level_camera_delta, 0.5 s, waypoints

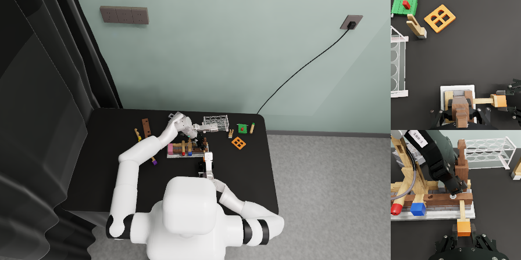R 93 1250 573, -5 50 87, 100 -1 6, 22. L 84 1213 667, 50 86 3, 6 0 -100, 23. Camera 1309, 2 85 53, 100 -3 0

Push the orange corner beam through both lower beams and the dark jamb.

R500500506500500500498 L500500500500500500499
